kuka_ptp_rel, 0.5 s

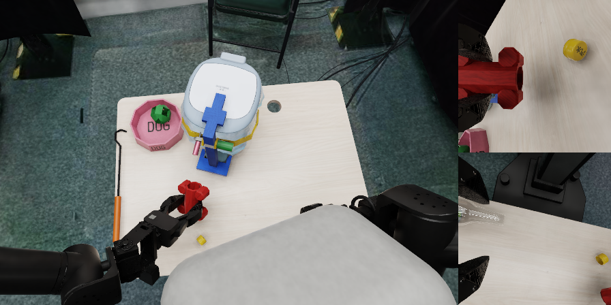R joints -43 -77 85 -155 -4 57 43, 166 -176 124, -8 27 -96, 98 21 -2, 76. L joints 97 119 24 -126 -104 31 -33, 291 126 92, 55 -50 -67, 46 85 -25, 46. Camera 153 33 914, 31 -3 -95, -9 -100 0

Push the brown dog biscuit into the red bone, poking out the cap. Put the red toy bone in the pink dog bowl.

R: PTP_REL {A1 2.51, A2 -6.93, A3 3.87, A4 -3.74, A5 5.54, A6 7.69, A7 -3.07}
R: GRIP(92.4)
L: PTP_REL {A1 -2.83, A2 -1.63, A3 3.81, A4 -0.91, A5 17.13, A6 -0.78, A7 3.62}
L: GRIP(0.0)
